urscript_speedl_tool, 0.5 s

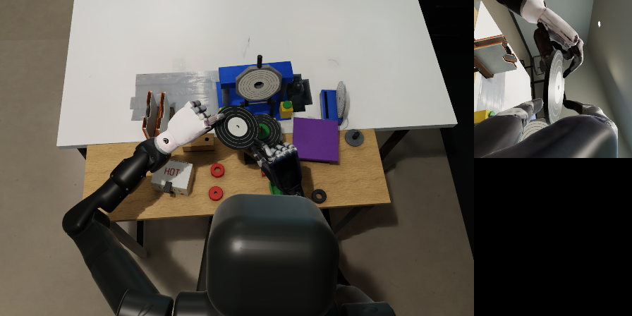R 51 904 428, -75 -3 66, 15 -98 13, 24, tips -19 85 181, -20 128 190, -27 87 128, -44 92 126, -64 97 121. L -23 884 491, 83 27 49, 34 -94 -5, 5, tips -2 110 161, -3 144 167, 13 111 115, 30 104 112, 46 110 111. Camera 1180, 1 92 40, 100 -1 0

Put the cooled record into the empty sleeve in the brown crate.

speedl(in_tool([-0.112, 0.019, -0.119, 0.06, -0.17, 0.12]), a=5) # right
rq_move(179) # right
set_thumb([0.000, 0.000, 0.000]) # right
set_index([0.000, 0.000, 0.000]) # right
set_middle([0.000, 0.000, 0.000]) # right
set_ring([0.000, 0.000, 0.000]) # right
set_little([0.000, 0.000, 0.000]) # right
speedl(in_tool([0.038, -0.050, 0.025, 0.37, 0.14, 0.41]), a=5) # left
rq_move(255) # left
set_thumb([0.000, 0.000, 0.000]) # left
set_index([0.000, 0.000, 0.000]) # left
set_middle([0.000, 0.000, 0.000]) # left
set_ring([0.000, 0.000, 0.000]) # left
set_little([0.000, 0.000, 0.000]) # left
